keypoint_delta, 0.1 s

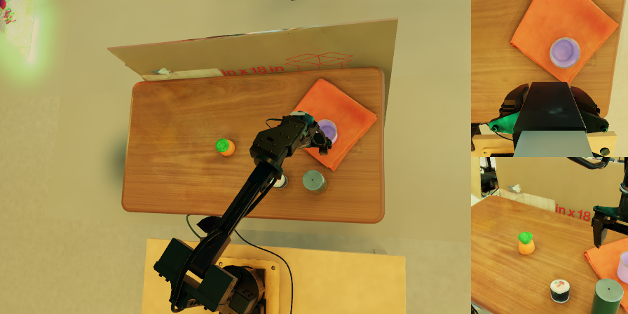R -102 766 141, -1 100 -2, 100 1 -9, 51. Camera 879, -30 94 16, 95 30 0

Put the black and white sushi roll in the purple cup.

R447507464501502507511499507
